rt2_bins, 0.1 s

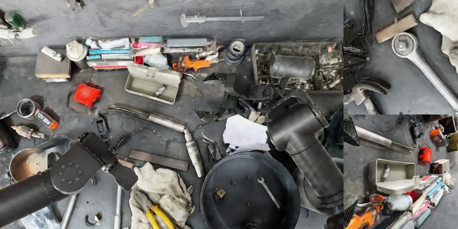R 490 -35 82, 25 75 -62, 95 -32 0, 87. L 311 287 18, -1 24 -97, -74 66 17, 17. Camera 231 50 990, 22 -1 -98, -4 -100 0

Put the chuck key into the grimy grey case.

0 128 128 128 128 128 128 20 127 128 128 128 129 128 255
